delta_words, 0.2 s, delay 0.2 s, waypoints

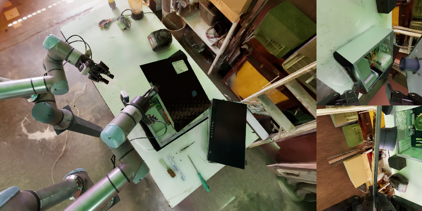R -10 661 283, 48 39 78, -54 84 -9, 3. L -268 795 383, 74 59 -33, 67 -72 20, 54. Camera 1158, 0 96 28, 100 0 0

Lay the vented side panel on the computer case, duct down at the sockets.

R left 24 down 19 near 34 tipnear 3 tipright 25 close 3 L right 0 open 1
